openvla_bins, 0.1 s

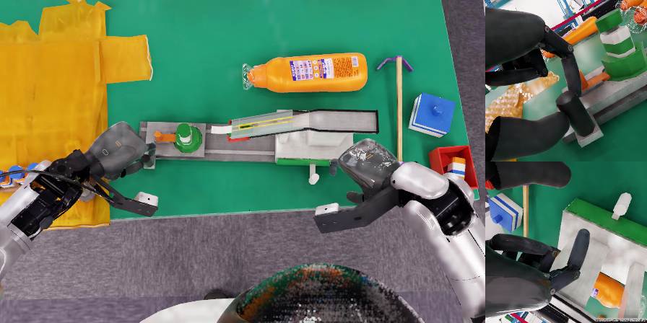R 200 43 867, -16 25 95, -55 -83 12, 45, tips 26 117 127, 35 132 154, 23 95 76, -2 102 77, -25 106 74. L -219 -4 967, 18 5 98, -67 74 8, 18, tips 43 -131 97, 47 -127 145, 20 -97 66, 0 -104 68, -17 -108 66. Camera 985, 0 -24 -97

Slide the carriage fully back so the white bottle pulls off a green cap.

128 128 128 128 128 128 125 128 128 128 128 128 128 128 128 128 128 128 128 128 128 128 125 128 128 128 128 128 28 128 128 128 128 128 128 128 128 128 128 128 128 128 128 128
